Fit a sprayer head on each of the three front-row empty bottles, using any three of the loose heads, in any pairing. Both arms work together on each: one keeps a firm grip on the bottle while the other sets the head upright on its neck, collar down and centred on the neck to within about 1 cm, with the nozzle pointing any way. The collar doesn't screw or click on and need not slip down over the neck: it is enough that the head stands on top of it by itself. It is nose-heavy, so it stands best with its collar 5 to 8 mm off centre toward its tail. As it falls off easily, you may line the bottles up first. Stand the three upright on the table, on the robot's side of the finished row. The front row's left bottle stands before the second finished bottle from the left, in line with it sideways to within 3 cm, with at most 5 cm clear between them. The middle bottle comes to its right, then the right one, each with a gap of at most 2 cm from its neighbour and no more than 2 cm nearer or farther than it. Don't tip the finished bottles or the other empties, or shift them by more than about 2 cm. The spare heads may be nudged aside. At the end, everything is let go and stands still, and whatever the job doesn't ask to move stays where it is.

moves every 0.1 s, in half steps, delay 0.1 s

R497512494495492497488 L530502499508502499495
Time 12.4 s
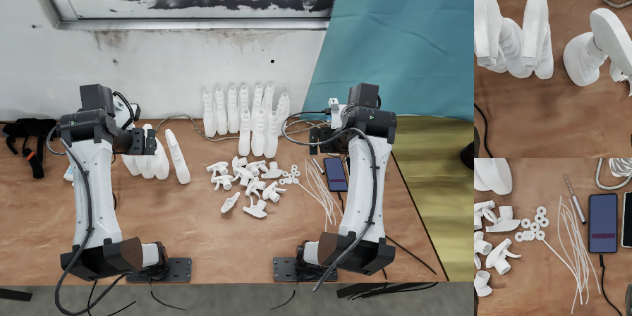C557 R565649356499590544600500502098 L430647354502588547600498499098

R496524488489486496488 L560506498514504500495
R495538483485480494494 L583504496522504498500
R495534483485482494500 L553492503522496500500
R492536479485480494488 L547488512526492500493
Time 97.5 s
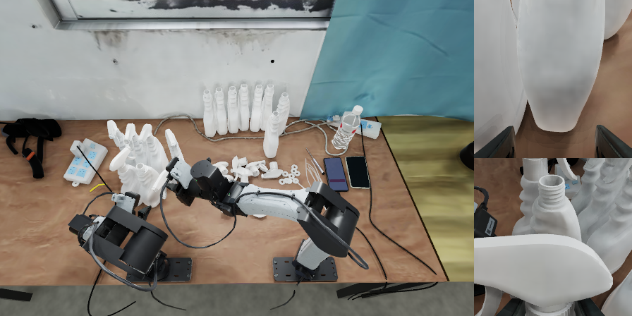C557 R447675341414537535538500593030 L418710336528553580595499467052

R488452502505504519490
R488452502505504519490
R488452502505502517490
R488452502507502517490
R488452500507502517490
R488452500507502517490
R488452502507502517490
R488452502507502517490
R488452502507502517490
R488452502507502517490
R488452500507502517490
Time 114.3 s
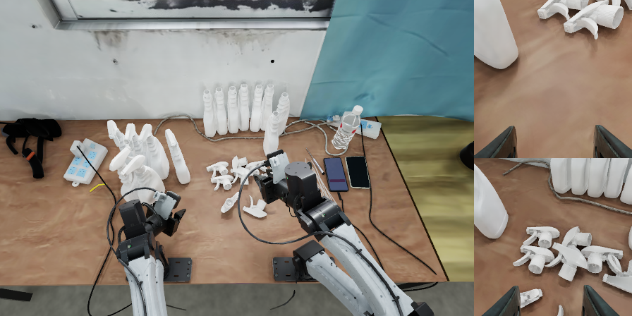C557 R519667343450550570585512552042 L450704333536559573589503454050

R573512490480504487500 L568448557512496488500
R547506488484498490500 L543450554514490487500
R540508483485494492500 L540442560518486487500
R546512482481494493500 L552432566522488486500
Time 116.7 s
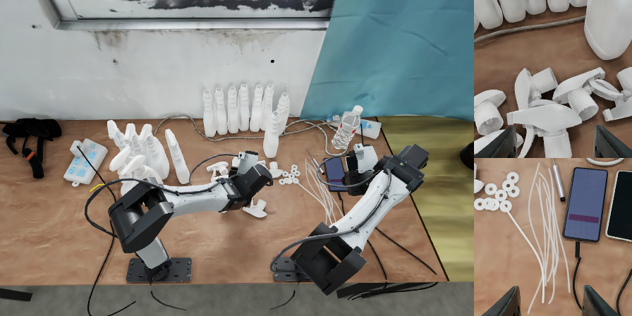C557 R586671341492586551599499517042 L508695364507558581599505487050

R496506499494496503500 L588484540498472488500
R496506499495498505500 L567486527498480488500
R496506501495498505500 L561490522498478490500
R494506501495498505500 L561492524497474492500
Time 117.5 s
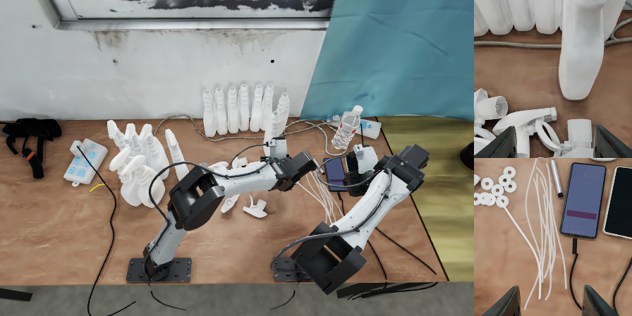C557 R587672340493586550598498518042 L530693375489558581599502512050

R494506503497498507500 L547512541495480495500
R494506503497498507500 L533514527493484497500
R494506501495498507500 L512518524493490497500
R494506503495498507500 L498518525495494497500
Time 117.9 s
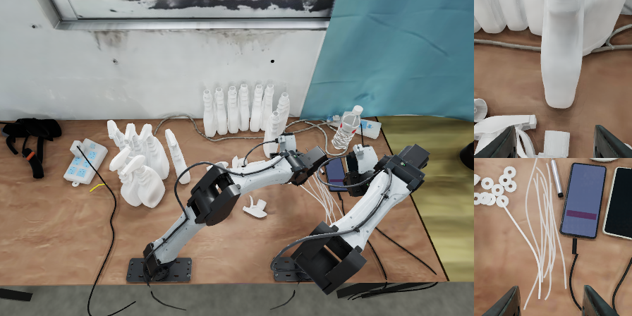C557 R587672340493586550598498518042 L537695380482558579598502520050

R494506501495498507500 L497518529497496496500
R494506503497498507500 L503516530497496494500
R494506503497498507500 L511516527499500494500
R494506503497498507500 L514512524499500492500
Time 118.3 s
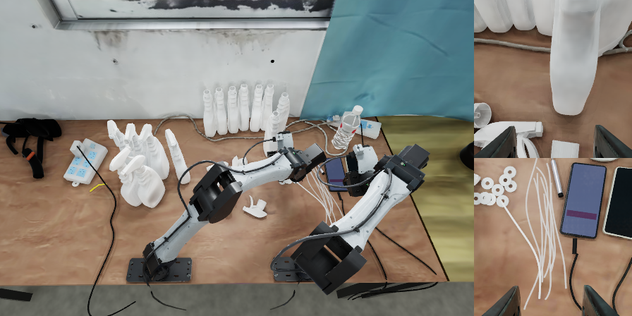C557 R587672340493586550598498518042 L535697383479559578597504523050

R494506503497498507500 L514510524499502492500
R494506503497498507500 L516512526499502492500
R494506503497498507500 L516512526499502492500
R494502501 L520506521498502490500
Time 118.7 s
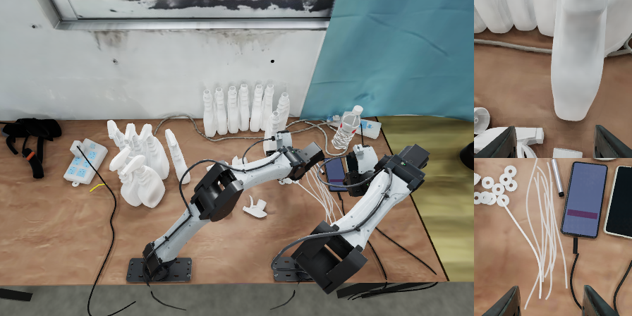C557 R587672340492587549598499518042 L534699385477559578597505524050

R496500501 L521502515500504490500
R496498501 L522500512500504490500
R496498503 L520500511498504490500
R496498503 L518500509498504490500
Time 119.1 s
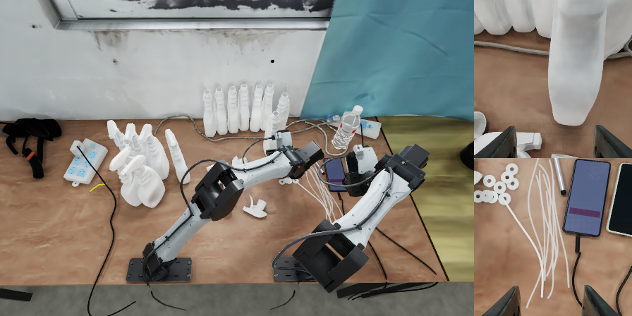C557 R587673340491587548598500518042 L534699386478559578597505524050

R496498503 L518502509498502490500
R496498503 L518502509498502490500
R496498503 L518502509498502490500
R496498503 L518502509498502490500
R496498503 L517502507498502490500
R496500503 L517502507498502490500
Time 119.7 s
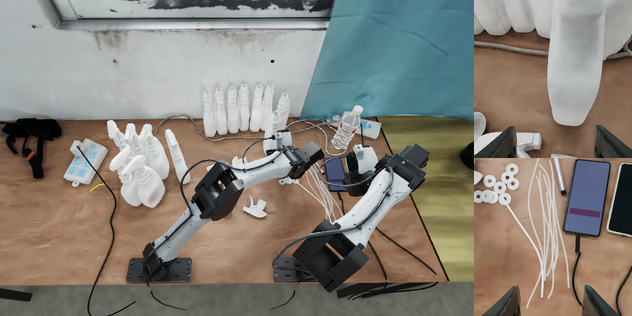C557 R587672340491587548598500518042 L534699387478558578597505524050

L515502508498502490500
L515502508498502490500
L515502508498502490500
L515504508497502492500
L515504506497502492500
L513504506497502492500
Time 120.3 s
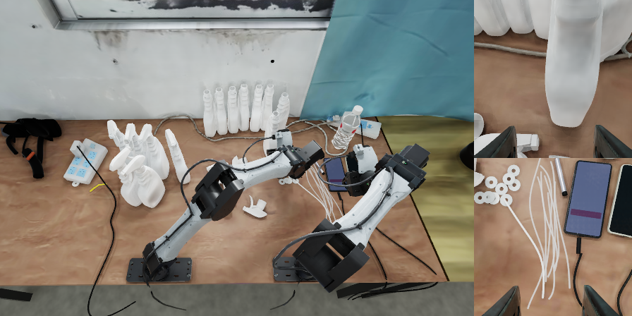C557 R586672340490587548598501519042 L535699387478558578597504524050

L511506504497502492500
L511506504497502492500
L511506502497502492500
L511506502497502492500
L511506504497502492500
L511506504497502492500
L511506502497502492500
L511506502497502492500
L509530519497514492505
L508552535497526492505
L506558546495528493500
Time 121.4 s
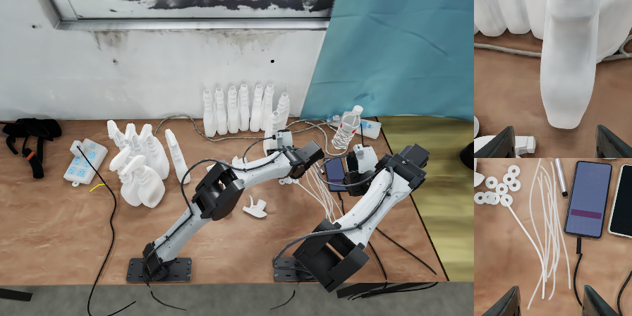C557 R586672340490587548598501519042 L534702388479559578597505522054

L517528556500528486500
L536492557507522479500
L539490548507518481500
L536488531503514483489
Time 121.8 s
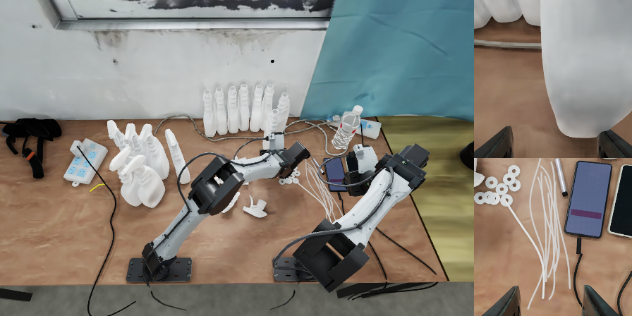C557 R586672340490587548598501519042 L531712395484560578599507514055

L529494517502510488489
L526496510500508488493
L524498508500506490500
L522498509498506490500
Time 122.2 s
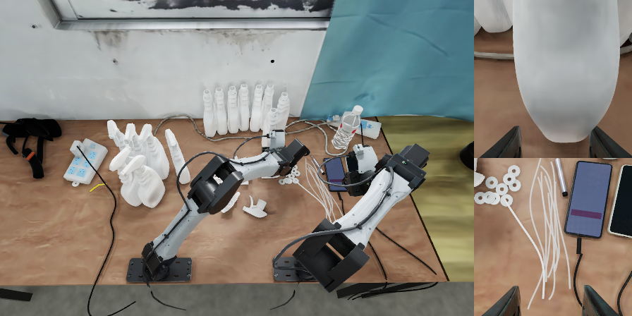C557 R586672340490587548598501519042 L532711397487559579599505512044

L522498509498506490500
L522498509498506490491
L521498507500506490491
L522498509500506490495
L519498507500504490500
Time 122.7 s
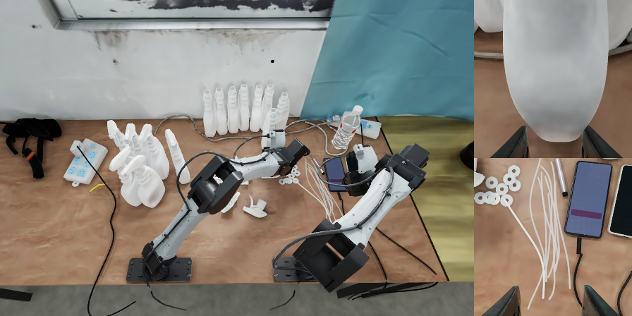C557 R586672340490587548598501519042 L533711397488560579599505511035

L517498505499504492500
L515498506499504492500
L513500506499504492486
L513500504499504494486
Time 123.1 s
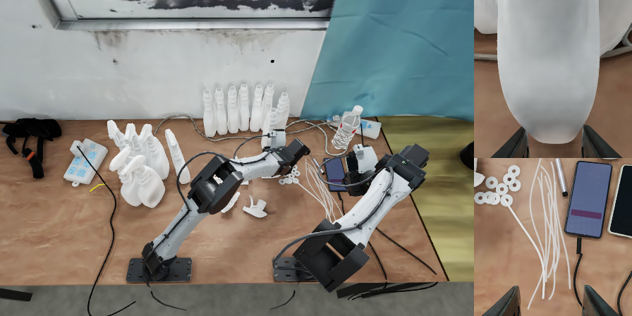C557 R586672340490587548598501519042 L534711397489560580599503511032

L513500504499504494492
L511500506499504494500
L511500504499504494500
L511500504499502494500
L511500504499502494480
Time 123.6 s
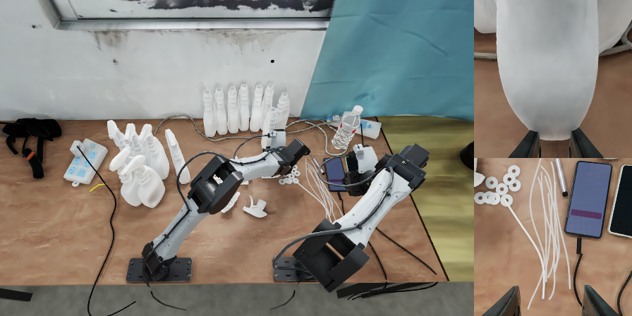C557 R586672340490587548598501519042 L534711397490560579599504510021

L511500504499502494480
L511500504499502494494
L511500506499502494500
L509500505499502494500
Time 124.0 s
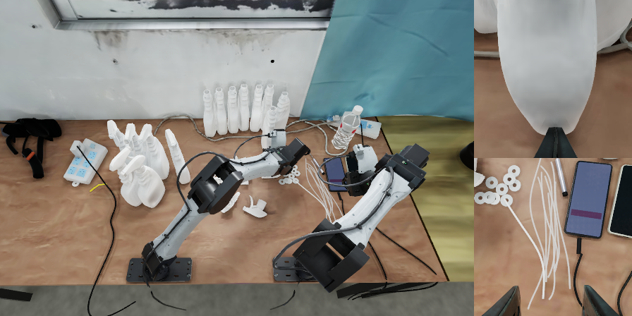C557 R586672340490587548598501519042 L534711397490560579599503510000

L507502503
L502474502
L500444500
R488504498499488494500 L492420489502504498500
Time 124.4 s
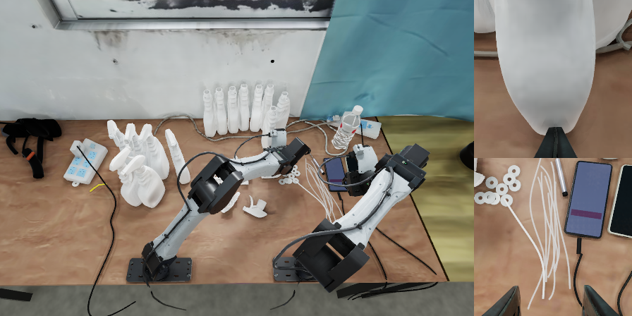C557 R586672340490587548598501519042 L535711397491560579600502509000

R475508496498474488500 L482400479501508496500
R475508496498474486500 L480402475501508496500
R476506492499472482500 L467410461501514496500
R478504489499472480500 L457432448502520498500
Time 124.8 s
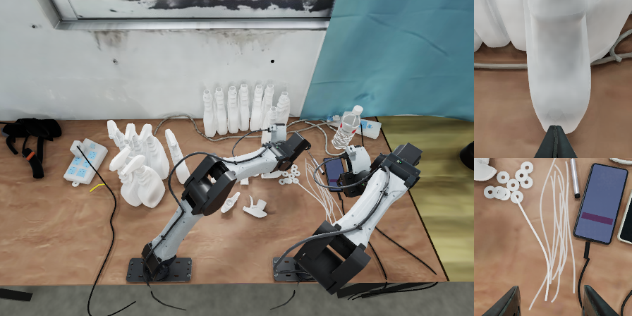C557 R582674341486587547596500529042 L533700395493560580600501507000

R476508490498468478500 L445448436498526500500
R478508489498468478500 L448452442501528496500
R480508489498468478500 L451454447505528491500
R480508489498468476500 L447462448506526489500
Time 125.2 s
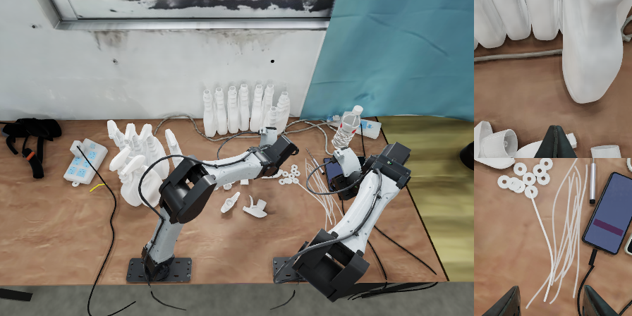C557 R577675340485588544590494542042 L524696386498563578600505498000

R490504491499478480500 L470470466506520489500
R490506491499478480500 L472472468506520489500
R490506491499476480500 L467474463506522489500
R482508491498470478500 L447480448505526493500
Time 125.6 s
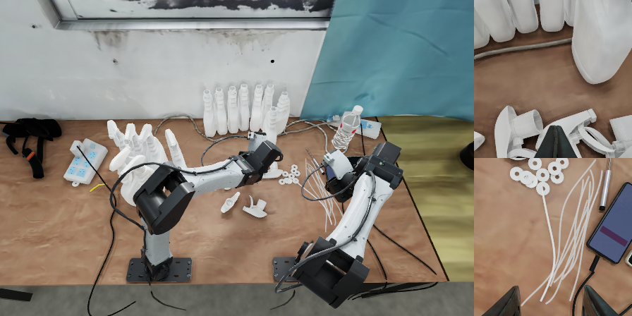C557 R573677340485590542582488556042 L514694378507563577599504488000

R491504493499478482500 L463474464507520491500
R491504493499478482500 L470470466508520488500
R491506493499478480500 L467478461507522491500
R482510491498472478500 L446488446505526493500
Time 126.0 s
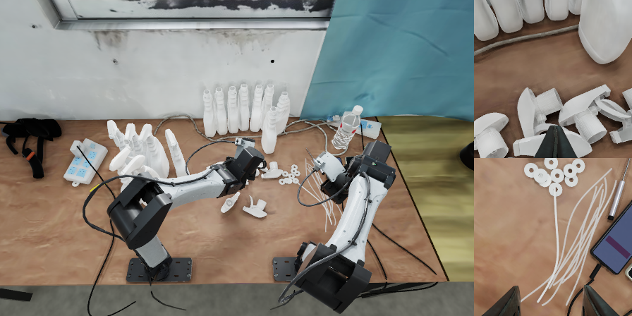C557 R569678339485591539573484567042 L505693372514563577598503480000

R492506491501480482500 L463482462505520493500
R493504493501480482500 L467480463507522491500
R493504495501478480500 L466484457507524491500
R485508494500472478500 L446494444503526493500
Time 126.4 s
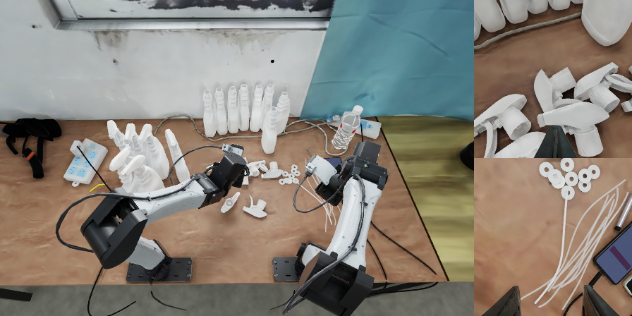C557 R565680338485592537562480575042 L496693365521562575596502472000

R493504495499480482500 L465488459505522493500
R493506495499480482500 L469488459505522495500
R491506495501476480500 L461502452502524498500
R485508494501472480500 L445510440500524498500
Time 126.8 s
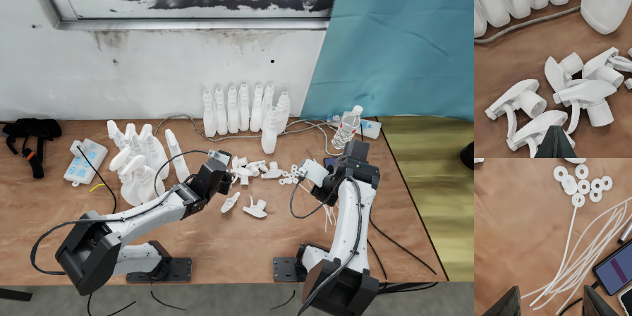C557 R561681338486593534550477583042 L488692359528560575594500465000

R485508492500470478500 L437510442500522498500
R485508494500468476500 L439516441500520500500
R487508496500470478500 L446524444496518501500
R487508496502470475500 L446532446494514503500
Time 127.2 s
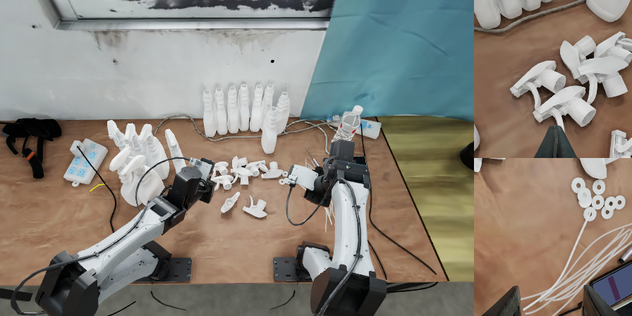C557 R556683337487594531533475591042 L475691352532558575592500461000

R485508496502468475500 L443534449494512501500
R487506496502472477500 L452536453494510501500
R488508498502472477500 L452538455496508501500
R486508498502468475500 L452538455496506501500
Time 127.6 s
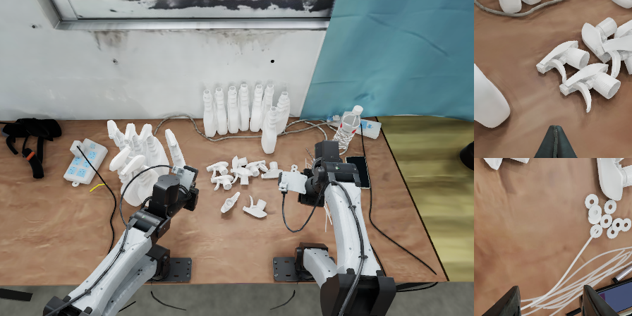C557 R551685336489595528514474595042 L463693347530558576593500463000

R489506498502474477500 L459538462496506501500
R490508500504472477500 L459538462496506499500
R488510500502470475500 L457540461496506499500
R490508500502474477500 L466534465498506498500
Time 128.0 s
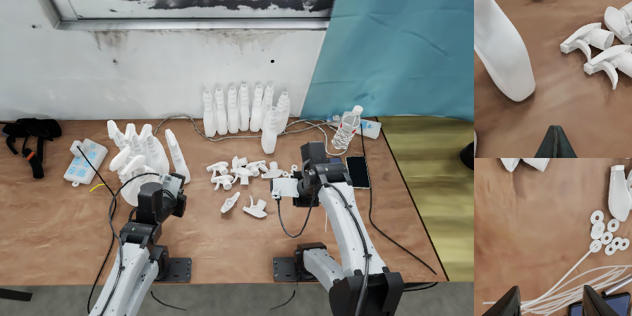C557 R546686335492596526495473596042 L452697343524559577595501469000

R488508502502470477500 L470536466498510498500
R484512501502466475500 L469540471497510496500
R490510502503474479500 L480532477499510496500
R488510502502472477500 L496534490503514495500
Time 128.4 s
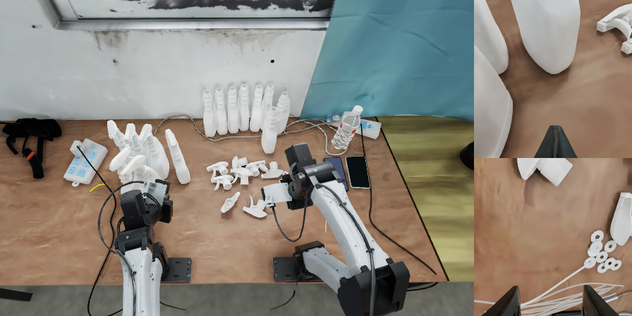C557 R541688334494597525477475594042 L442701340518560578597501477000

R486510502504468475500 L507536505505516495500
R474512502503458471500 L503528508506510497500
R474514502503456471500 L506508511510510500500
R476514504503456471500 L512488512514510502500
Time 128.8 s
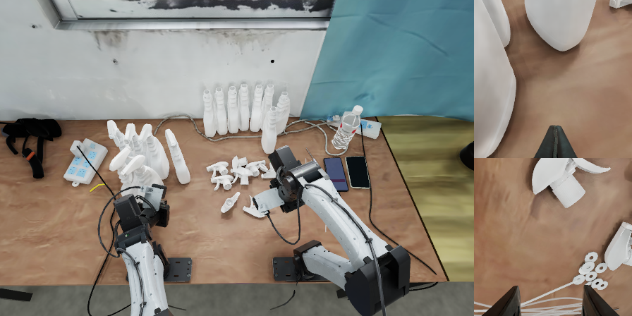C557 R535691333498597523454479586042 L438708338518564575598497478000

R477512506503456471500 L512488510514510500500
R475512506503454471500 L513492508512508500500
R473510507505454471500 L513492506510508498500
R471506509508454472500 L513494506510508498500
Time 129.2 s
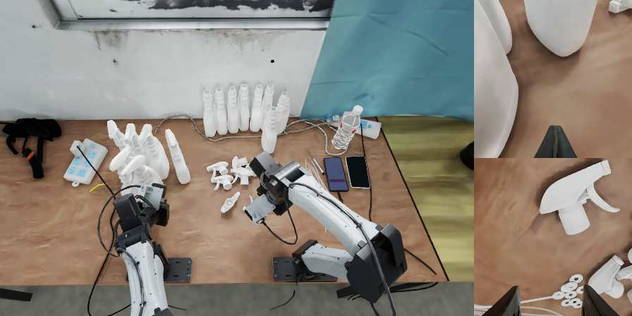C557 R528694332504598521432488572042 L438707339518562576597499477000

R469502511508454472500 L511496504510508498500
R470510515508454474500 L513496504508508499500
R471516521508456476500 L513496504508508499500
R483508521509468482500 L513496504508508499500
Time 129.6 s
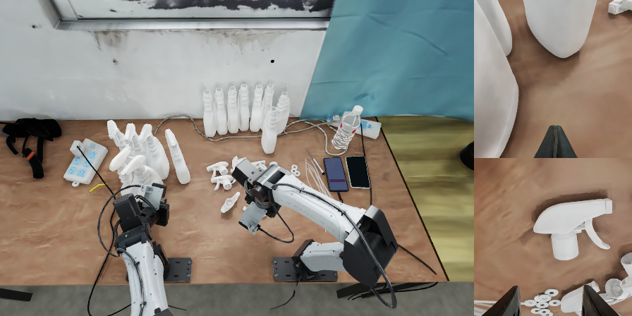C557 R521698331510597522415497553042 L438707339519562576597499477000

R496512525508482488500 L513496504508508499500
R508516523509490492500 L513496504508508499500
R514522522507494493500 L513496504508508499500
R515524518507496491500 L511496504508508499500
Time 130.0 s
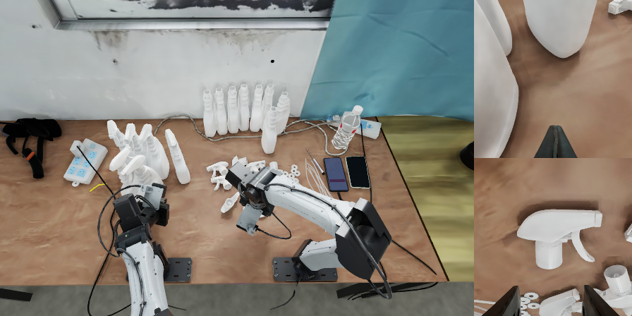C557 R518701332510596524410498543042 L438707339519562576597499477000

R513518520507498491500 L511496504508508499500
R513514520507500493500 L513496504508508499500
R515514518505500493500 L513496504508508499500
R517514517505500493500 L513496504508508499500
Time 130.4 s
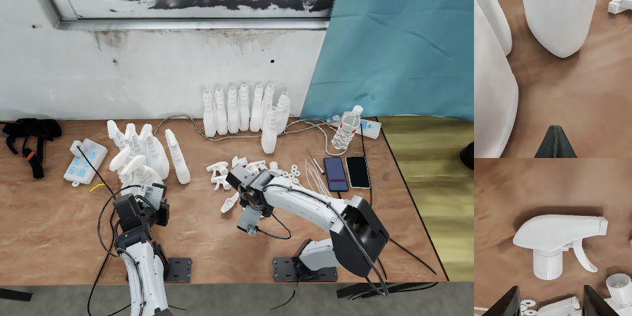C557 R519705333510596525409499542042 L438707339519562576597499477000

R517514515505500491500 L513496504508506499500
R516508513505500493500 L513496504508508499500
R514502512505500493500 L511496504508506499500
R516498510505500493500 L511496504508506499500
